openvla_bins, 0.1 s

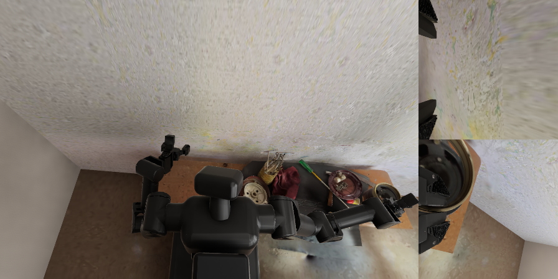R 997 347 1198, 76 5 64, 38 78 -50, 10. L -178 22 1327, 16 -40 90, 98 15 -11, 82. Camera 1387, 0 -51 -86

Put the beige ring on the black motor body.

131 129 128 128 130 132 0 128 128 128 128 128 128 255
